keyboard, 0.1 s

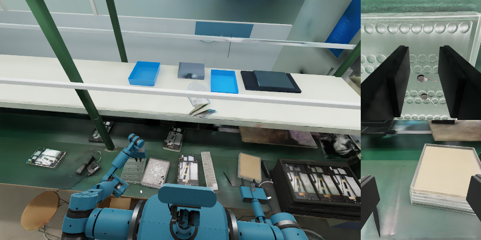R 486 1112 458, 10 34 94, 99 -2 -10, 72. L -310 1210 664, -1 100 -1, 100 1 -6, 23. Camera 1252, 2 74 67, 100 -2 0

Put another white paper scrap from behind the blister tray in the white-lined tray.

L> d5 w18
